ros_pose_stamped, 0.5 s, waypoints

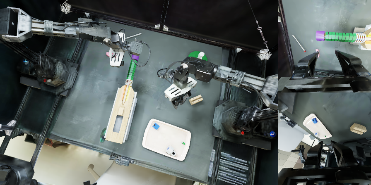R -18 -167 157, -49 -12 -86, 70 -64 -31, 26. L 140 137 142, 9 -18 -98, -99 -14 -6, 60. Camera -204 -40 936, 24 7 -97, 26 -97 0
right_pose: {position: {x: -0.0175, y: -0.1669, z: 0.1573}, orientation: {x: -0.868, y: -0.422, z: 0.256, w: 0.056}}
right_gripper: {position: 0.0264}
left_pose: {position: {x: 0.1404, y: 0.1372, z: 0.1415}, orientation: {x: 0.748, y: -0.656, z: 0.094, w: 0.039}}
left_gripper: {position: 0.0600}

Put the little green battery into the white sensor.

right_pose: {position: {x: -0.1523, y: -0.2203, z: 0.0601}, orientation: {x: -0.789, y: -0.557, z: 0.213, w: -0.148}}
right_gripper: {position: 0.0259}
left_pose: {position: {x: 0.1405, y: 0.1371, z: 0.1416}, orientation: {x: 0.748, y: -0.656, z: 0.094, w: 0.040}}
left_gripper: {position: 0.0605}
